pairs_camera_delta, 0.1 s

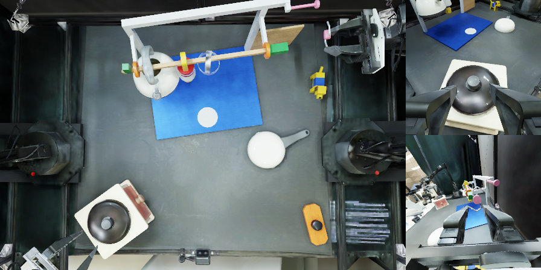R 301 -224 647, -100 -2 -8, 0 -97 23, 33. L -287 266 673, 60 -58 55, 72 70 -4, 46. Camera 870, -1 -6 -100

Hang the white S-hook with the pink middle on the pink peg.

R: position x=-14 y=-6 z=-4 rotation rx=+3.9 ry=-10.6 rz=-4.0 grip=-12 | L: position x=+0 y=+0 z=+0 rotation rx=+0.1 ry=+0.1 rz=+0.0 grip=+1
